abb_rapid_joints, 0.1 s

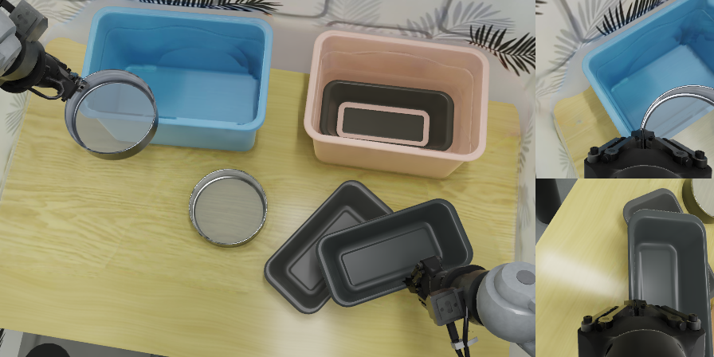R joints 39 14 -102 119 2 -11 -44, 360 -228 118, 16 28 -95, 85 45 28, 2. L joints 112 61 -32 -81 -117 21 25, 578 351 236, 29 -17 -94, -50 -87 0, 3. Camera 164 -23 1226, 29 5 -96, 16 -99 0
T_ROB_R: MoveAbsJ [39.2,13.6,-101.8,119.2,2.4,-10.8,-43.5], vmax, fine, tool0;
T_ROB_R: g_MoveTo 2.4;
T_ROB_L: MoveAbsJ [111.5,61.3,-31.6,-80.6,-117.2,21.1,25.2], vmax, fine, tool0;
T_ROB_L: g_MoveTo 2.8;

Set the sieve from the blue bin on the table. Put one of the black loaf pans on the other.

T_ROB_R: MoveAbsJ [38.8,17.7,-101.5,117.3,2.5,-7.5,-43.8], vmax, fine, tool0;
T_ROB_R: g_MoveTo 0.0;
T_ROB_L: MoveAbsJ [107.3,58.6,-27.9,-86.5,-115.2,18.8,23.9], vmax, fine, tool0;
T_ROB_L: g_MoveTo 0.0;
